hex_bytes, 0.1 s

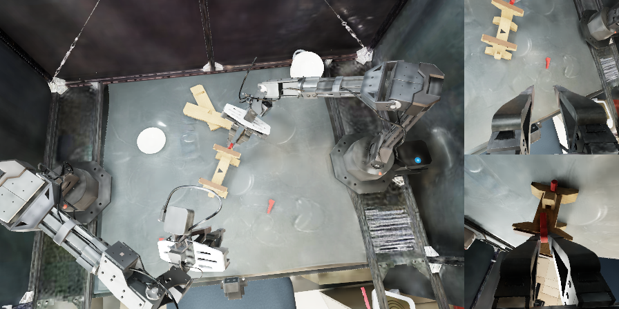R -13 815 305, -44 81 -38, 88 30 -37, 8. L -51 659 34, 40 74 54, 91 -39 -15, 25. Camera 923, -1 95 31, 100 2 0

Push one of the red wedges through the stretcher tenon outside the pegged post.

800800800800800800FFF80080080080080080096A
